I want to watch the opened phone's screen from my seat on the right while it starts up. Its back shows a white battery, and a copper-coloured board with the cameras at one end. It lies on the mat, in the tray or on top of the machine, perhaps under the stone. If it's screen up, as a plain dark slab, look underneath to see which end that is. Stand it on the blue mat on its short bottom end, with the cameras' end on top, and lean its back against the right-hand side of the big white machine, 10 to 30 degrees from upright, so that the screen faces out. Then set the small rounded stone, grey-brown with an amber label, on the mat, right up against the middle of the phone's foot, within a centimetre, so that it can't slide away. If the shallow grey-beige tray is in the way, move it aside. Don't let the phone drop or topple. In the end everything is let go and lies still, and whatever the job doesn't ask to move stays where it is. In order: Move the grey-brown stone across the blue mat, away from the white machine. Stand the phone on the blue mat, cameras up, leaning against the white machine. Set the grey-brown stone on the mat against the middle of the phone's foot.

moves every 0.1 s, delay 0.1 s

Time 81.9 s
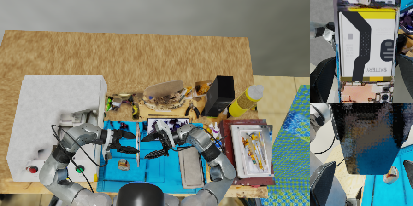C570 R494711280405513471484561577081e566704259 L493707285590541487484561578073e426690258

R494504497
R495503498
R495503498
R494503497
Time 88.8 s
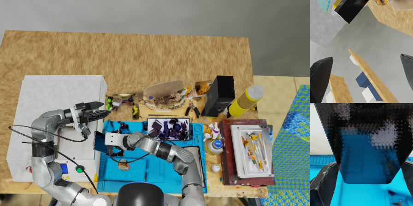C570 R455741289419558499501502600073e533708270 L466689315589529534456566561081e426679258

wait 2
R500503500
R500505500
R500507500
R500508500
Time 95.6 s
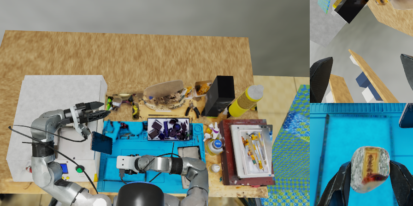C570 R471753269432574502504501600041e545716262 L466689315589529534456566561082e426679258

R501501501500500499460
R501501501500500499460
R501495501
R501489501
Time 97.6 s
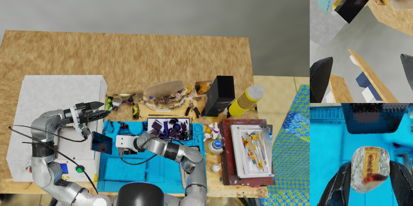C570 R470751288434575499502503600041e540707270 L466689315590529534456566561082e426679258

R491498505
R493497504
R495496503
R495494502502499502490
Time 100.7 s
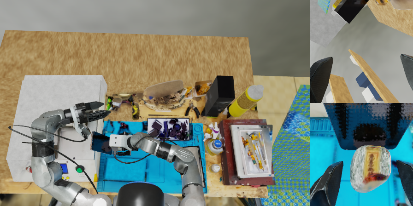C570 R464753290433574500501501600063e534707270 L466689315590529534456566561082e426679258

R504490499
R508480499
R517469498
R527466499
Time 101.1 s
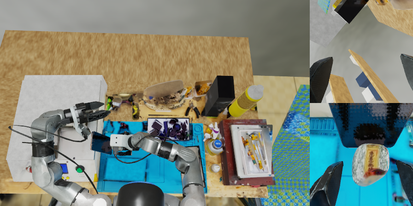C570 R467748290434575500501501600063e538705271 L466689315590529534456566561082e426679258

R536463498
R537460494
R525473496
R506485494500498503500
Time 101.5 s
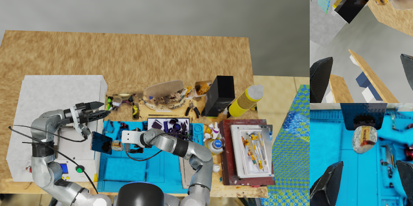C570 R479739291434575501502500600063e547701272 L466689315590529534456566561082e426679258

R498494497
R499497500
R501498501
R501499502
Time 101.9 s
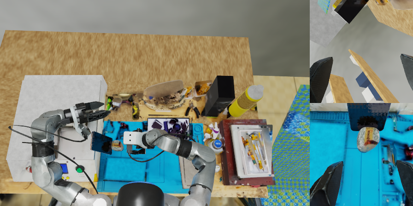C570 R479736289433574500500500600063e550700272 L466689315590529534456566561082e426679258

R501499502
hold
hold
hold
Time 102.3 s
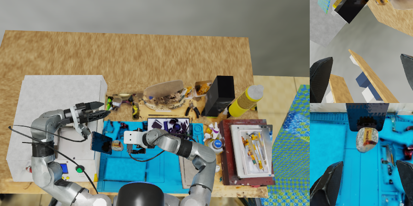C570 R480736290432574500501500600063e550700271 L466689315590529534456566561082e426679258

hold
hold
hold
hold
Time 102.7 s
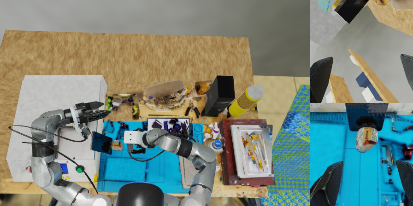C570 R480736290432574500501500600063e550700271 L466689315590529534456566561082e426679258

hold
hold
hold
hold
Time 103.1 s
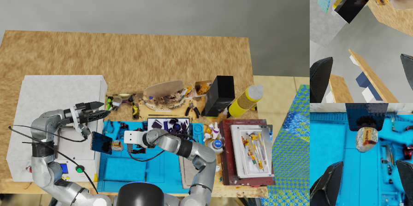C570 R480736290432574500501500600063e550700271 L466689315590529534456566561082e426679258

hold
hold
hold
hold
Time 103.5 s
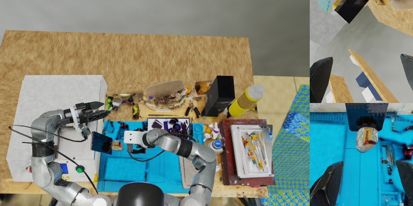C570 R480736290432574500501500600063e550700271 L466689315590529534456566561082e426679258

done
